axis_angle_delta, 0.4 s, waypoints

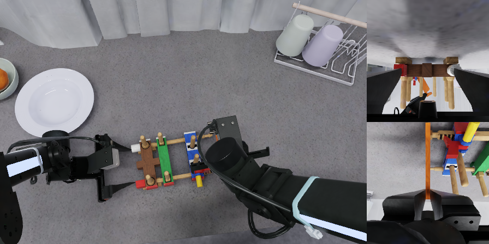R 318 -140 124, 65 -6 -76, 9 100 0, 8. L 360 93 32, -10 -86 -51, 99 -11 0, 88. Camera 157 6 756, 36 -11 -92, -29 -96 1

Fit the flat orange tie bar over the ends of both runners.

right position: 0.0 1.0 0.0; rotation: 0.11 0.86 -0.50 0.2; gripper: 0.0
left position: 0.0 0.0 0.0; rotation: -0.11 -0.99 0.09 0.1; gripper: 8.9
